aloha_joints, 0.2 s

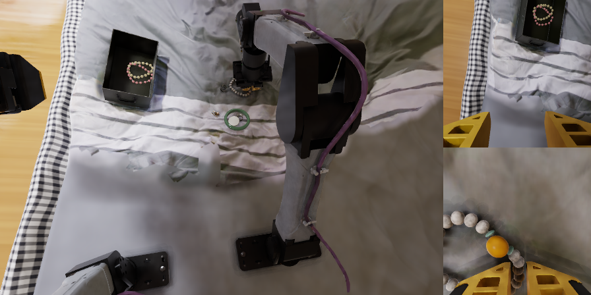R joints 1 131 101 -55 9 7, 452 -197 10, 8 -15 -99, -12 -98 14, 7. L joints 12 77 100 -84 7 11, 277 217 318, 50 -1 -87, -1 -100 1, 39. Camera 72 -4 591, 32 -12 -94, -15 -99 8
[0.206, 1.350, 1.750, -1.464, 0.117, 0.188, 0.42, 0.016, 2.285, 1.755, -0.965, 0.152, 0.123, 0.08]

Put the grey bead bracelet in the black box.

[0.206, 1.350, 1.750, -1.464, 0.117, 0.188, 0.41, 0.038, 2.090, 1.804, -1.076, 0.141, -0.123, 0.00]
